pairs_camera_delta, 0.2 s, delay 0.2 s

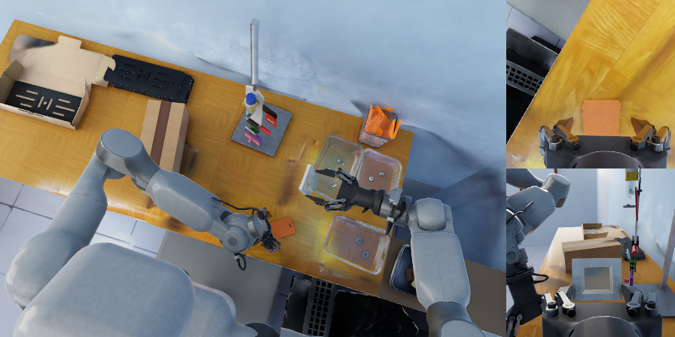R 160 41 1097, -87 -24 43, 38 -89 27, 74. L 68 192 1265, 35 14 93, -31 -92 26, 87. Camera 1282, 0 -28 -96

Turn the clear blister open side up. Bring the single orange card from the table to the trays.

R: position x=+0 y=+0 z=+0 rotation rx=+0.0 ry=+0.0 rz=+0.1 grip=-41 | L: position x=+4 y=-33 z=-63 rotation rx=-0.5 ry=+7.1 rz=+3.1 grip=+2
